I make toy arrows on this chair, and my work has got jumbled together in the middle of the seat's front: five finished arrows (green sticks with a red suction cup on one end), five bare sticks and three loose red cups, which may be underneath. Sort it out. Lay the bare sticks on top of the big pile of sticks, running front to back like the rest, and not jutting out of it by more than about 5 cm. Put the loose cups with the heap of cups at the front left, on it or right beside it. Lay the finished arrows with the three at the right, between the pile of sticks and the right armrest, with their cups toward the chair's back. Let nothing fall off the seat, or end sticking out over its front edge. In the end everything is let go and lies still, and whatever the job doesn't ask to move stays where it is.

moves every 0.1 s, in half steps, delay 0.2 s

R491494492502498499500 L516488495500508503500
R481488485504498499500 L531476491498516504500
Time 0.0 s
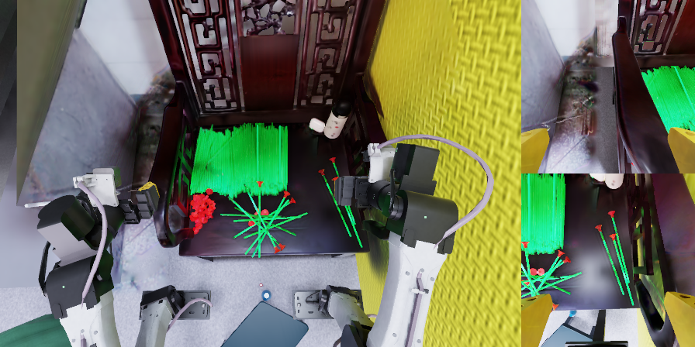C569 R556651299500588547600500499094 L418649302501553585600499500094

R465492481504496499500 L545472483495524506500
R457498477502496499500 L551464478496530511500
R445514474497496500500 L555474476491536512500
R437528473494496499500 L555480476491540512500
R449524476 L543480484497534510500
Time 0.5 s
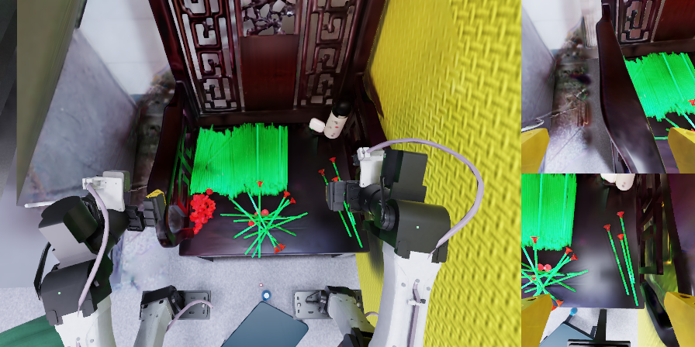C569 R548651297497588547600500507094 L426649296510562578599499488094

R453526478497502500500 L543480484499534508500
R450530480500502500500 L545480480498536507500
R448534482498500501500 L545480483499536506500
R447536480497502500500 L547482482501538504500
R445538481499502498500 L550484480501540504500
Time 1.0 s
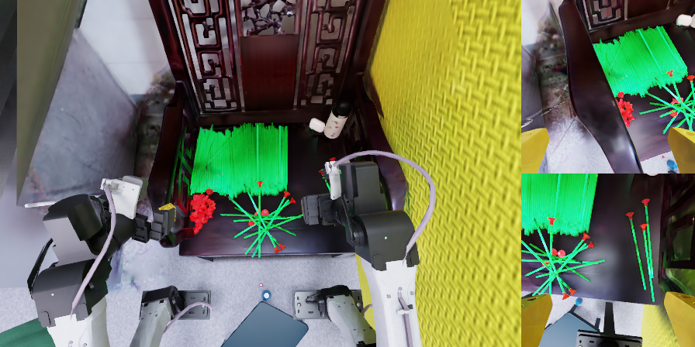C569 R534658291493590543599500515094 L433649291522569569595501469094

R449538483499502498500 L547484479501538504500
R451540482500502500500 L547484482502538503500
R448542482498502501500 L548486481503540500500
R452540484498502501500 L545486480503538500500
R453544488497502500500 L549496478500542497500
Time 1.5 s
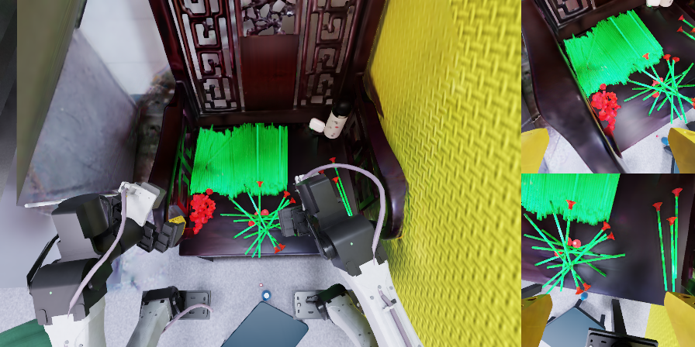C569 R521668287491592539597500523094 L441651286534573559586501449094

R453550491495502496500 L552504475499544496500
R462546494495502496500 L546506478501538494500
R467544493495502496500 L549508475502542493500
R470536493 L551514471500544493500
R475530494499502498500 L545510473500538493500
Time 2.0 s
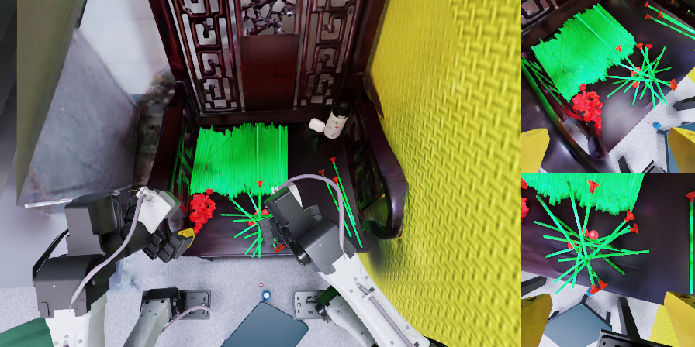C569 R511676284490593535596500527094 L448652282545575549574499433094

R482526496 L539506475504530492500
R486522498 L535506476505524494500
R487520500503506498500 L532504476505522494500
R490518500503506498500 L528498481508518494500
R494512502503506498500 L522496486508514494500
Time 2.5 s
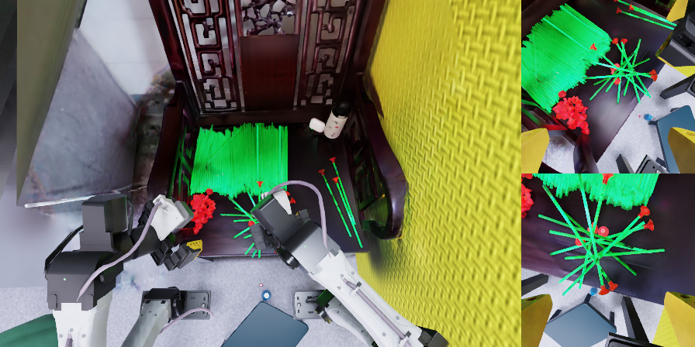C569 R506681282489594534596501529094 L454655278554575538561496421094

R494512502500506497500 L518502494504508495500
R493514500 L516508498499504496500
R490516500 L514512499496500495500
R490516500 L511516501494498495500
R496512501 L507510500495496496500
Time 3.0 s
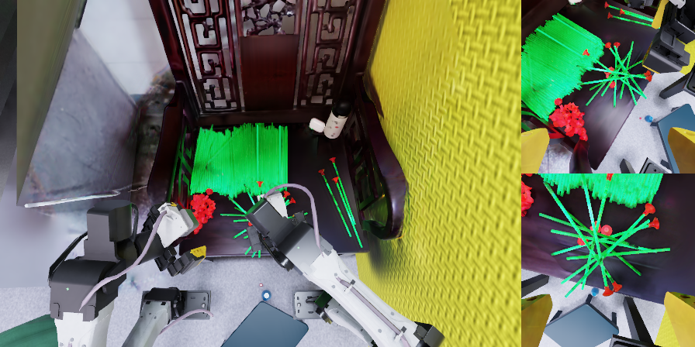C569 R504683282490594534596500528094 L457656276558572538557498418094

R500510503 L504506499
R501506504 L504502499
R501506504 L503500500
R501504504 L504500499
R501504504 L504500499
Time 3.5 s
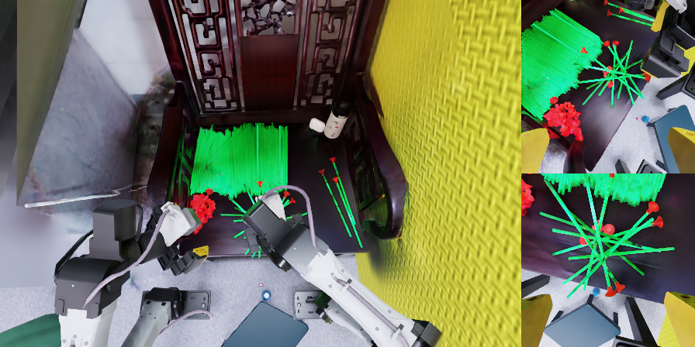C569 R503684281490594533596500527094 L458657276557573537558496419094

R502504503
R501504502
hold
hold
hold
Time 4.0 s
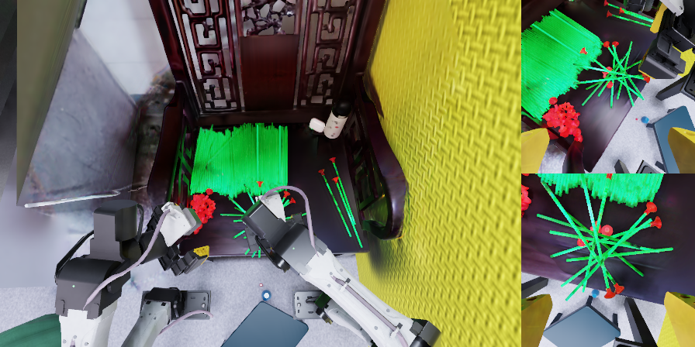C569 R503685282492593535597499526094 L458657276558573537558496419094

hold
R496498508495512506460
R492498516489526511460
R485504514481538515460
R480502510476544518470
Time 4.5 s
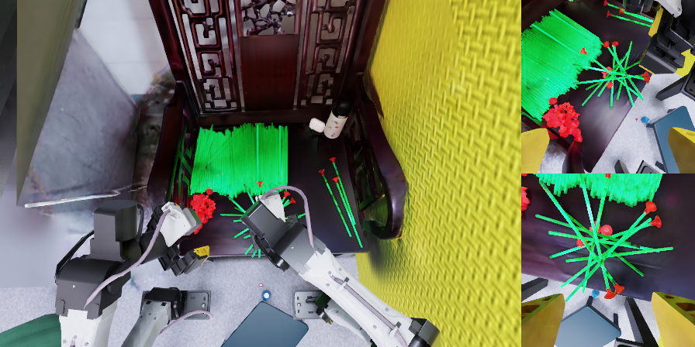C569 R503686282493594533597499522055 L458657276558573537558496419094

R477502503475548519482
R476502501472548519500
R474502499471550517500
R474502499472552516500
R474504499472552516500
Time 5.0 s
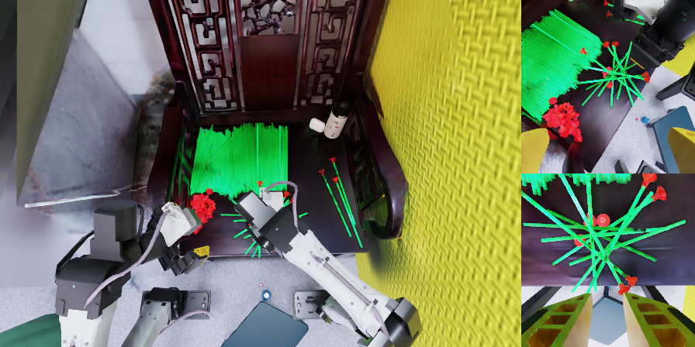C569 R501691283497598520600504497025 L458657276558573537558496419094

R474508499474554515500
R479524496470554510500
R484534489470550507500
R488526491476538505500
R492524493484528505500
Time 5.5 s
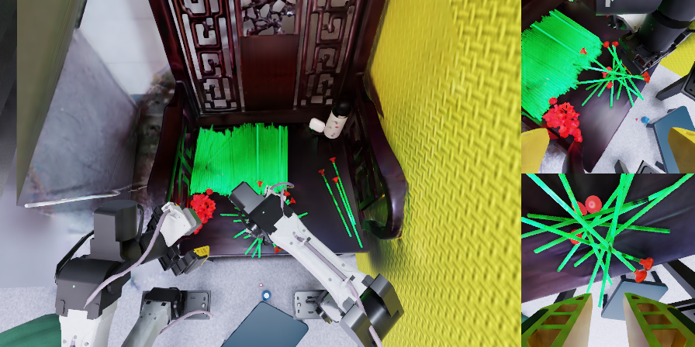C569 R498698281499600501593501464025 L458657276558573537558496419094

R495526496488520507500
R499530496489516506500
R501526494490514503500
R498520491490508503500
R494518492492504503500
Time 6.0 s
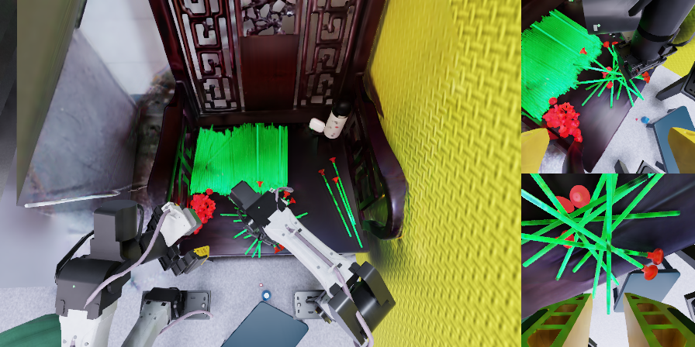C569 R497703280498600496588500453025 L458657276558573537558496419094

R493516490494502505500
R493516490494500505500
R493516488494498505500
R493512490494498502500
R494506489494498502500
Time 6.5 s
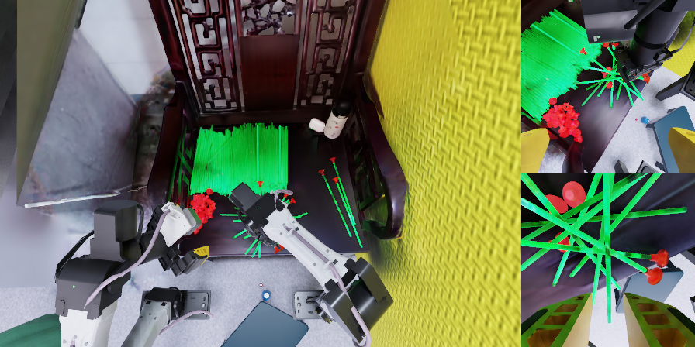C569 R496707280498600495587500451025 L458657276558572537558496419094

R494504492495500504500
R495502494
R495500494495500504500
R495498494495500504500
R495498494
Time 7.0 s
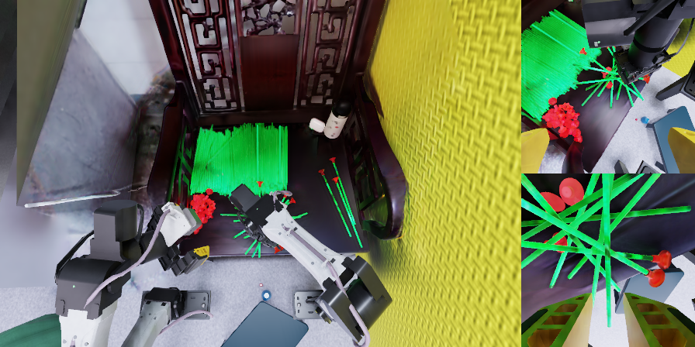C569 R496708280498600495588499452025 L458657276558572537558496419094

R496498495
hold
hold
hold
hold
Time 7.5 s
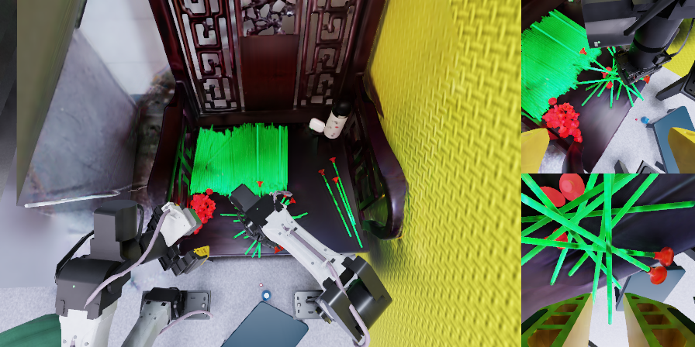C569 R496708279496600493588500452025 L458657276558572537558496419094

R501506502
R503514500
R505522496
R506528495
R505522496
R503520498
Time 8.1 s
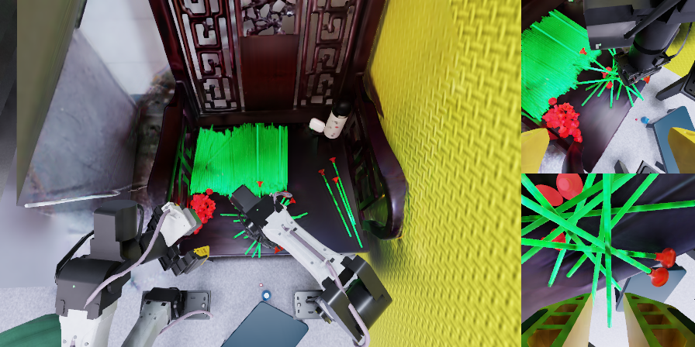C569 R496709279496600493588500452025 L458657276558572537558496419094

R503522500
R503524500
R503518498
R503516500
R501516502
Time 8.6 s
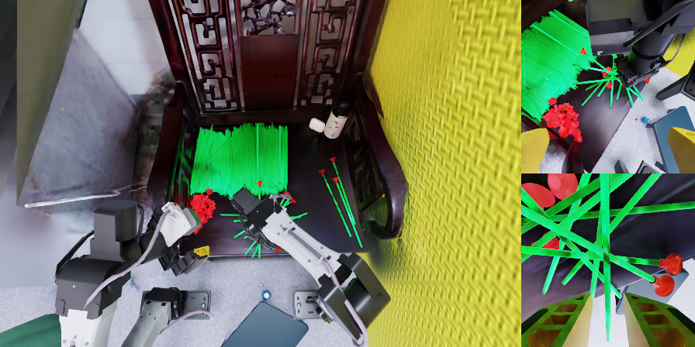C569 R496713278496600493588500452025 L458657276558572537558496419094

R501518502
R503518500
R503512500
R504508499
R503506500
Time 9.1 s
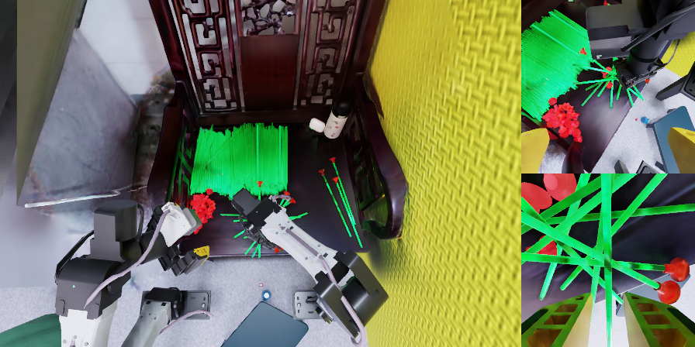C569 R496715279496600493588500452025 L458657276558572537558496419094

R503506500
R503506500
R503506500
R502504499
hold
hold
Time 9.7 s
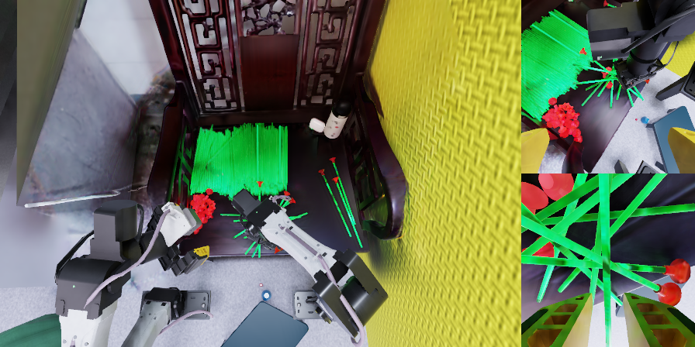C569 R496716279496600493588500452025 L458657276558572537558496419094

hold
hold
R500500500500500500476
R500500500500500500476
R500500500500500500495
hold
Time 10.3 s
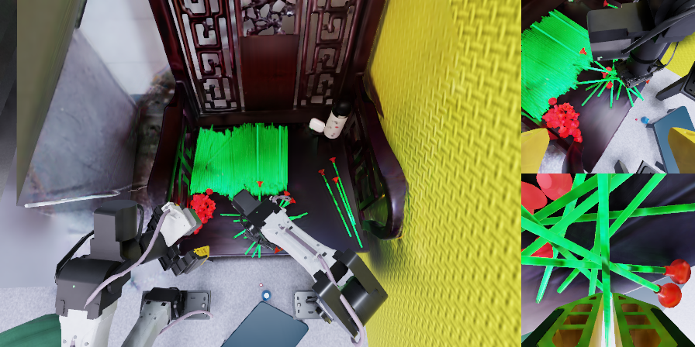C569 R496716279497600493588500452005 L458657276558572537558496419094

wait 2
R493476508504500505497
R485454517509500508497
R487416515510500510497
R485380517513500510497
R490380513509500508497
R495400506505500504497
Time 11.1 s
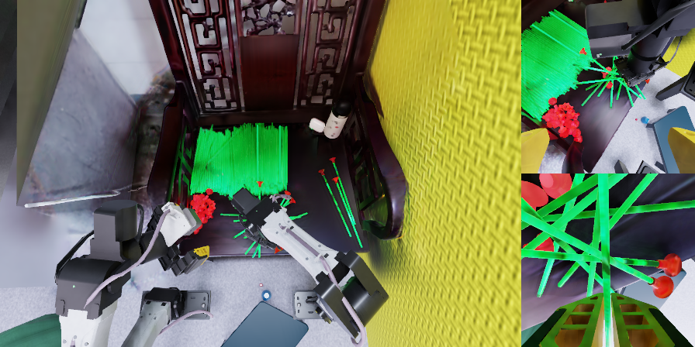C569 R497709278498600492588498452004 L458657276558572537558496419094

R496440505
R493464508505500504497
R492474509505500506497
R493476508504500505497
R492476509505500506497
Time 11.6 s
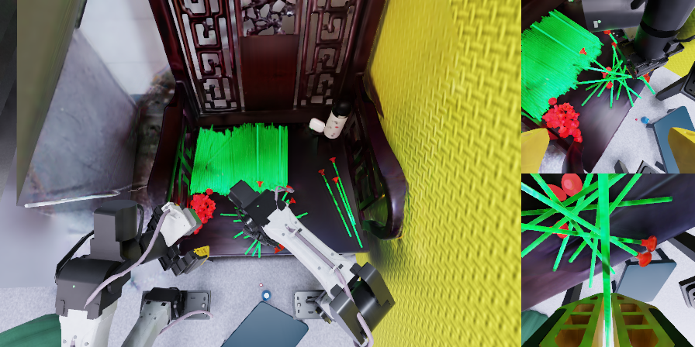C569 R497700278498600491588497452004 L458657276558572537558496419094

R492476509506500505497
R493482508505500504497
R497486502
R498490501
R500494500
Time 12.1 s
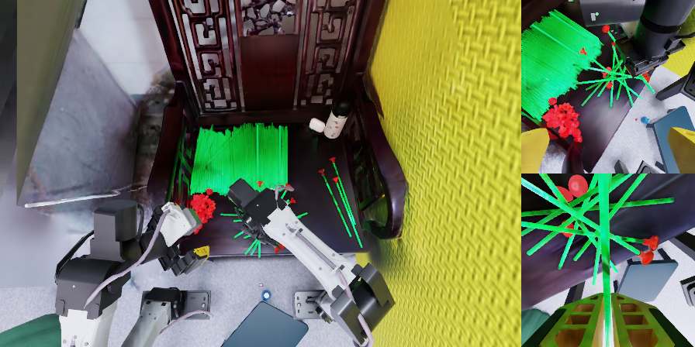C569 R496698279497600492588499452004 L458657276558572537558496419094

R500494500
hold
hold
hold
hold
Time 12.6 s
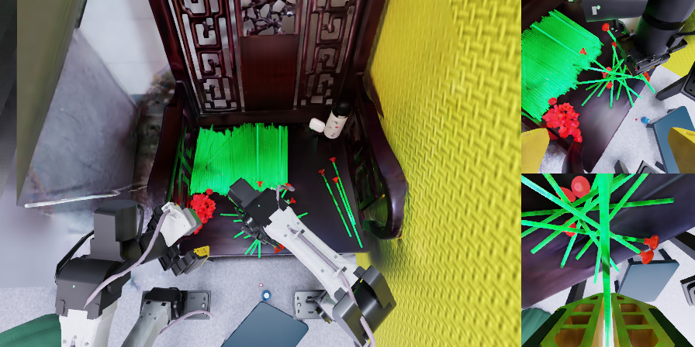C569 R496696279496600493588500452004 L458657276558572537558496419094

R514494509502500503497
R530488520506500505497
R547490525508492504497
R561498527507486500497
R575510523505476494497
R588518523504470492497
R588520523504466489497
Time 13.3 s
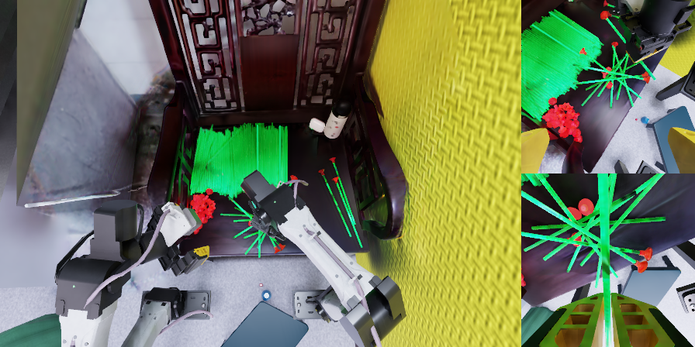C569 R502692284491600499588507453004 L458657276558572537558496419094

R591520526506464488497
R591522526506462488497
R595524528506460488497
R593532529504460489497
R589540528503458488497
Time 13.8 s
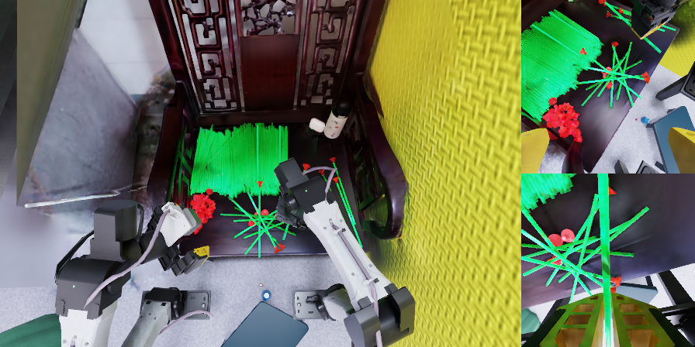C569 R518693290492600503594508467004 L458657276558572537558496419094

R588544523500458487497
R564540511496466488497
R564548511494468489497
R569558515496468491497
R582564518496466491497
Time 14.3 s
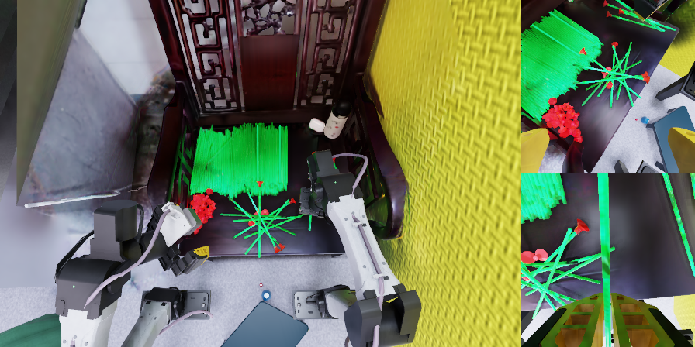C569 R533695298494599509599507488004 L458657276558572537558496419094

R577574512494462489497
R569584511496460491497
R554582501493464490497
R542584493491468492497
R530584490492474493497
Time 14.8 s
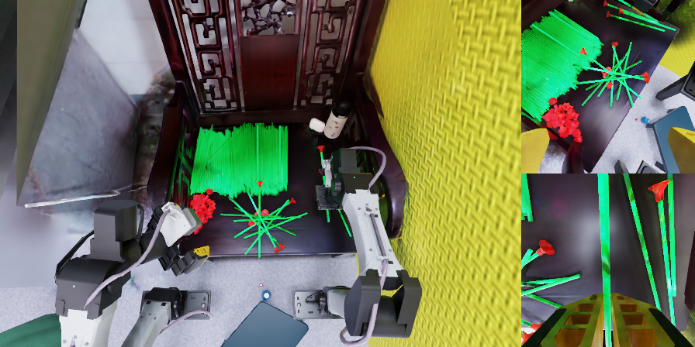C569 R546703305496599514600503504004 L458657276558572537558496419094

R523576485491480494497
R516572478488486497497
R511564479488492497497
R510562477487496500497
R510556477487498500497
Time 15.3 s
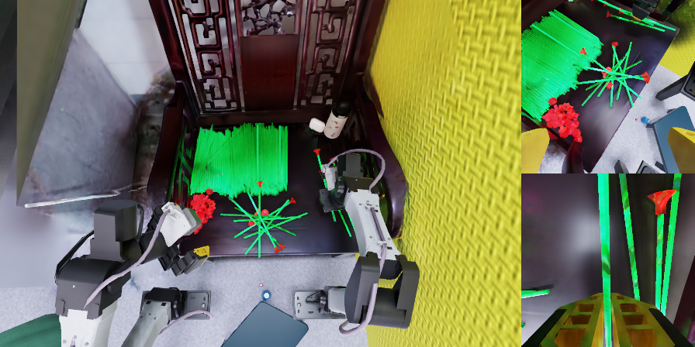C569 R551714307497599516598500518004 L458657276558572537558496419094

R506550478489498499497
R500546477489498499497
R496546478489496499497
R493548478487496500497
R493548478487496500497
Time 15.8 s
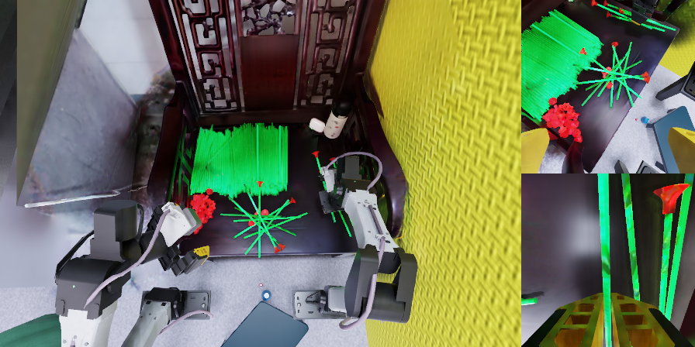C569 R551717307497599515598500519004 L458657276558572537558496419094

R493544478489496499497
R495538476489496499497
R495534476489496499497
R497532477489498499497
R497532477489498499497
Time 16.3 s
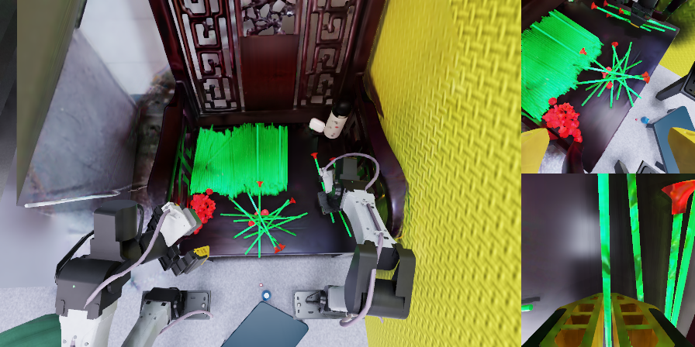C569 R551719307497599515598500519004 L458657276558572537558496419094

R497534477489498499497
R498526481492498499497
R500514490
R500504497
hold
hold
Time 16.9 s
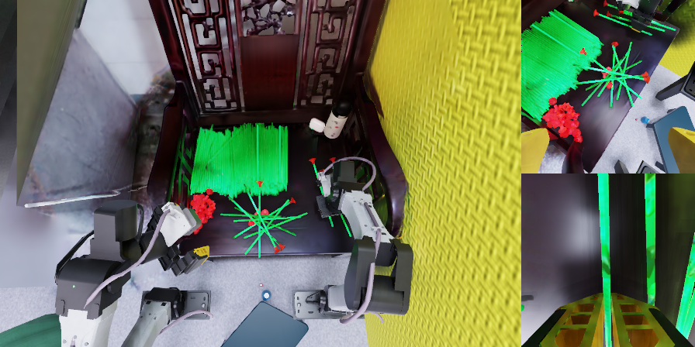C569 R550723304497599511598501520004 L458657276558572537558496419094

hold
R500502500500500500514 L498500501500500500460
R500502500500500500510 L500500503500500500460
R500500500498500501506 L501500502500500500460
L500500500500500500463
L498500501500500500476
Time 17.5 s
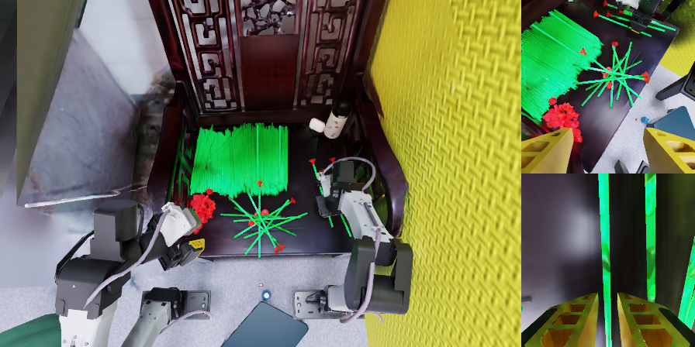C569 R550724304498599511598500520014 L458657276558572537558496419042

L500500500500500500493
hold
hold
R500496503
R502474516507500500500 L507494510494498499500
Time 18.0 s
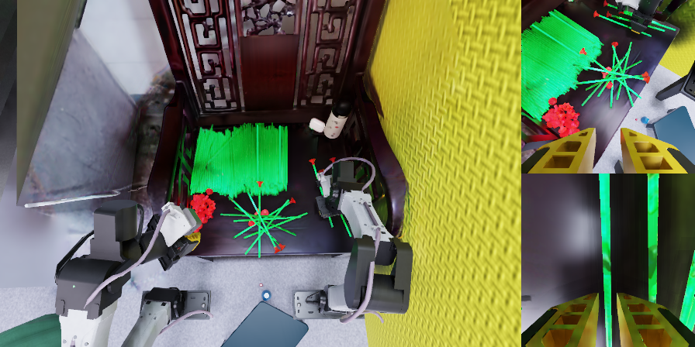C569 R550724304497600510598501520014 L458657276558572537558496419018

R505452529514500499500 L515488519492494499500
R504438532516500498500 L516492533479484499500
R503430528516500498500 L511494544473472501500
R487418520517500499500 L509502551467464503500
R473410518518500501500 L509506551465460504500
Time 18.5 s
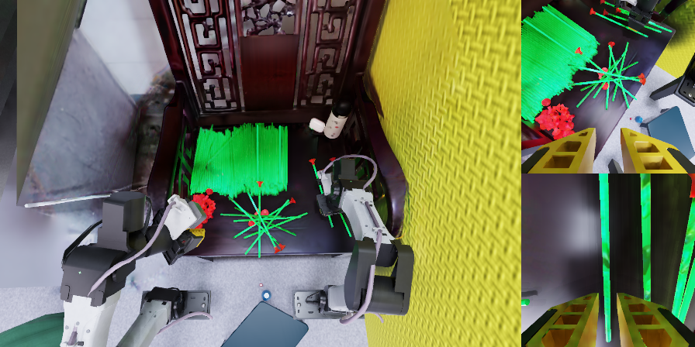C569 R550720305498599510598500521014 L461658278558575532559488420018

R467400513522500503500 L508506550469460506500
R467396510526502508500 L507506545472460506500
R475408507524502509500 L505500536479466506500
R474408499526502511500 L507504535480466507500
R474406492525500513500 L509506538479464509500
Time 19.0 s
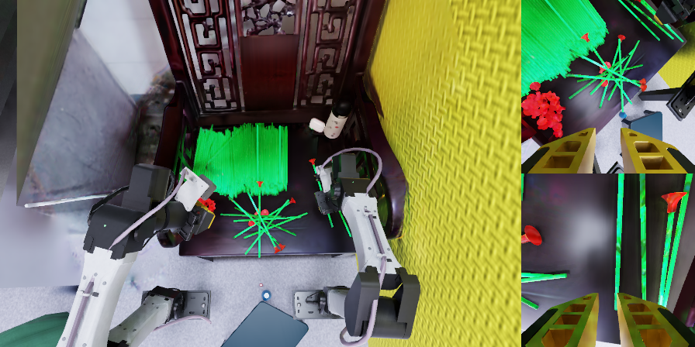C569 R546704304497598518597499523014 L465662288550584522575471440018

R474412492525500513500 L508506537482466509500
R483408491528502514500 L508510537480466510500
R491408482528504514500 L511512537481464512500
R495414481527504512500 L511510534483466511500
R495410481530504513500 L511516534483464513500
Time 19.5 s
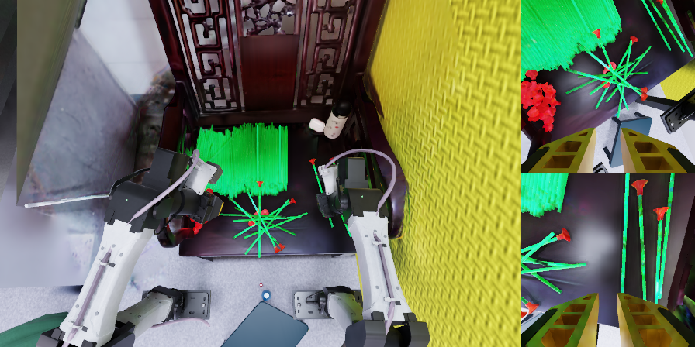C569 R543690300492595529597501524014 L468666295543589517585467458018

R497410472530502513500 L514518537483462513500
R494418472529500511500 L513516533485466514500
R494414469533498510500 L514520535485464514500
R496414462532496508500 L517522535487462515500
R498422464529496508500 L516520533489464516500
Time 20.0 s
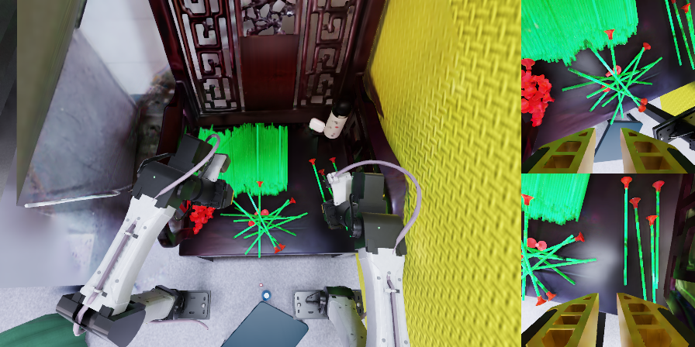C569 R543676293488589543597503523014 L473671300534593512593469479018

R499420463534496504500 L517528535489462519500
R500420457535496503500 L518530537489460519500
R501428459531496501500 L516528533491464517500
R504424459535498496500 L520536533492460519500
R506422455537500492500 L527542535493458523500
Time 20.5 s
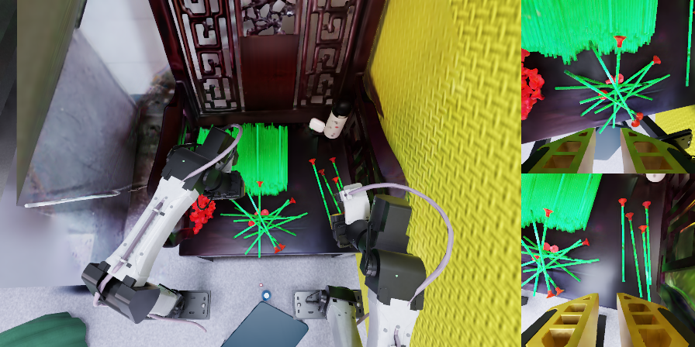C569 R545662283487580558598500522014 L479678306525597507597475500018

R506438465530498493500 L520534530496464521500
R508442471529500488500 L520544530496462521500
R513444475526502485500 L522548531500458523500
R510450477523502487500 L520542530502464519500
R514450482521502484500 L519550528503464520500
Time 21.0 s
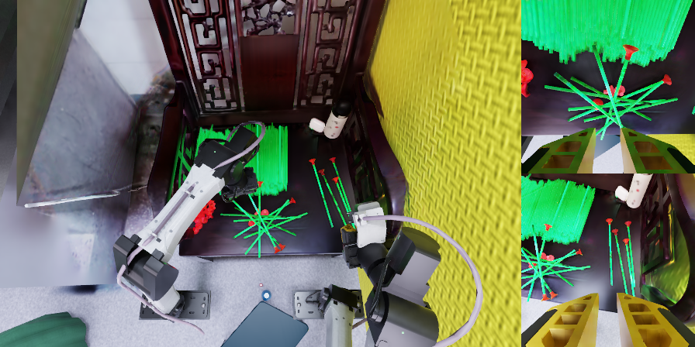C569 R548653277494571570598491518014 L485687309514599504597485519018

R516456485518502484500 L517548529506466518500
R511464489515502486500 L512536526507474515500
R509470496511500489500 L502536516505480514500
R507476500508500491500 L494532512504486512500
R511478501508502494500 L490536507503488513500
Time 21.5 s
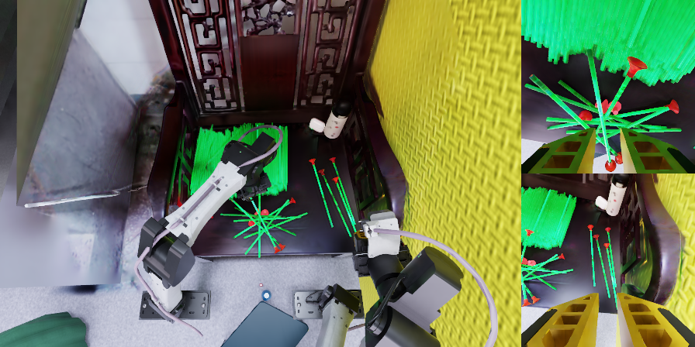C569 R553647273505565576597480511014 L490698311505600503593495537018

R511482501506502495500 L488544497498492517500
R508484504 L488540497498494514500
R502488503 L484534502500494513500
R501488504504496499500 L480528507501494512500
R500490503 L477526510501494512500
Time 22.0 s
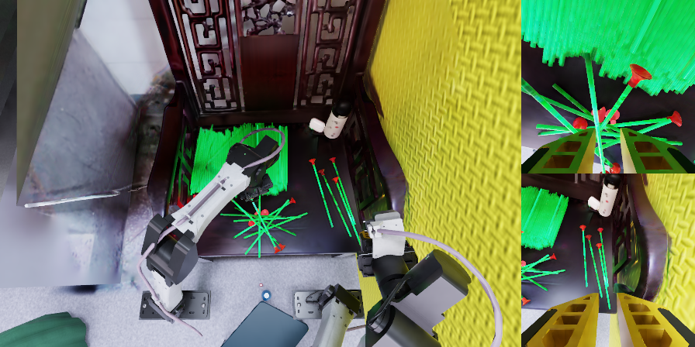C569 R556646273509564576597476508014 L490702312503600503592496540018

R500492503 L474528509501492512500
R500494503504498499500 L474530509500492510500
R498494504 L473528511500492510500
R497494502 L474522512500494510500
R497494502 L477518510500494510500
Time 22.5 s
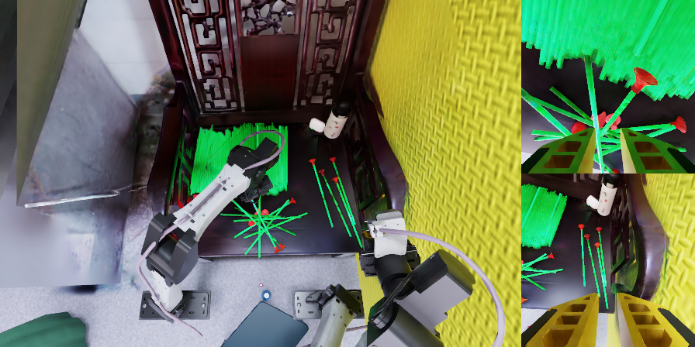C569 R557646273510565576597475509014 L490705312503600503591496541018

R497494502 L480516507500496510500
R497494502 L480516507500496510500
R497494502 L480516507500496510500
R497494502 L480516507500496510500
R498494501 L482514506500496510500
R498496501 L486508505500496507500
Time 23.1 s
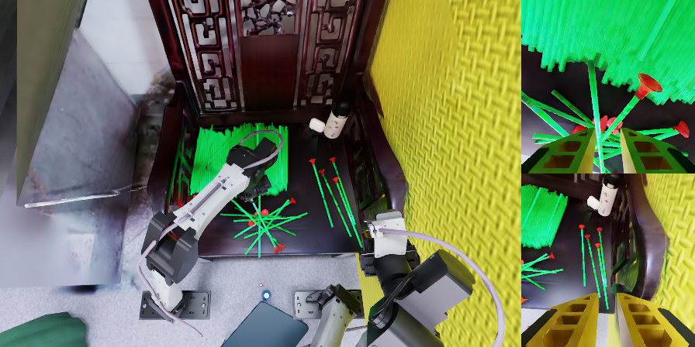C569 R557646274509564576597476509014 L489706313502600503591497542018

L491502502
hold
hold
hold
hold
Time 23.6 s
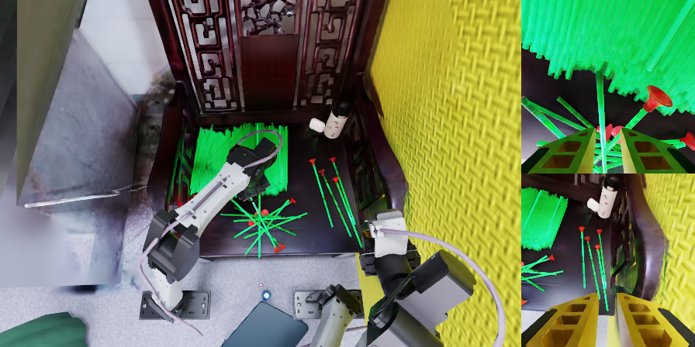C569 R557645274509564577597476509014 L487707314498600504590500543018

L499496498503500498500
L496492498505500496500
L492496496
L494494499506502495500
L497498500505502496500
L500496500505502496500
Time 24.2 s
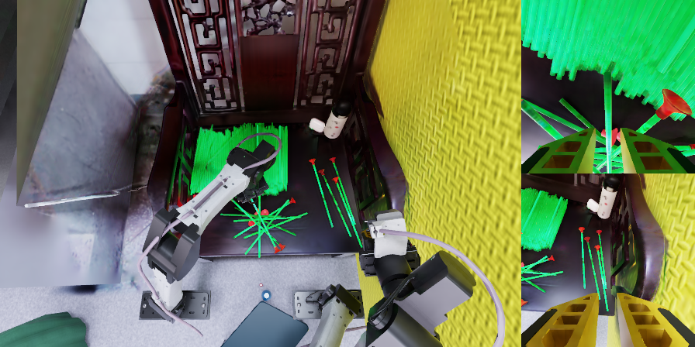C569 R557645274509563577597476509014 L485711312497600502590502544018

L502496503505502496500
L502496503
L502498503
L501496502
L501498502
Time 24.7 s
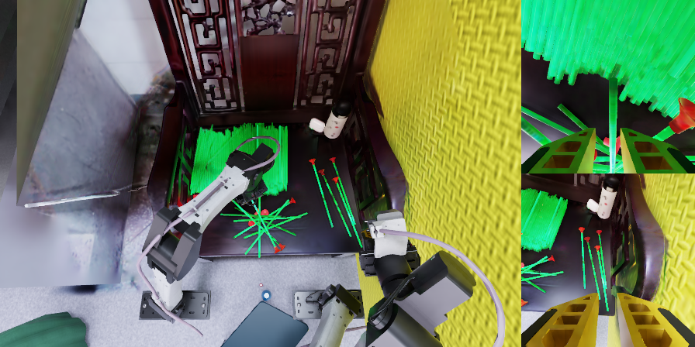C569 R557645274509563577597476508014 L485714312497600502590502544018

L504498505
L504498505
L504498505
L502498503
L502496503
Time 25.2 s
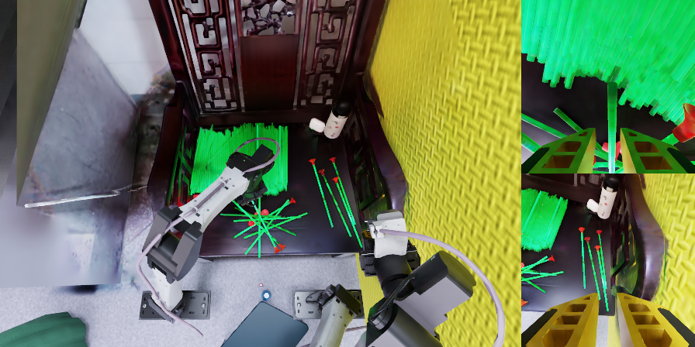C569 R557645274509563577597476508014 L485716312497600503590502544018

L502496503
L502496503
L502496503
L501496502
L500496500
L500496500
